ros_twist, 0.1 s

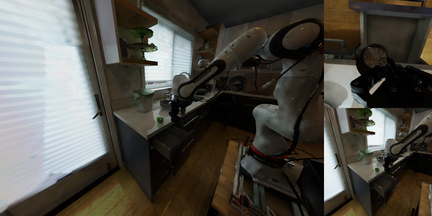R 536 105 61, 8 -1 -100, -6 100 -2, 5. Camera 159 659 413, 63 -69 -36, -74 -68 1

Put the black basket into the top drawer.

twist: {linear: {x: -0.044, y: 0.069, z: -0.126}, angular: {x: -0.22, y: -0.01, z: -0.11}}
gripper: {position: 0.000}
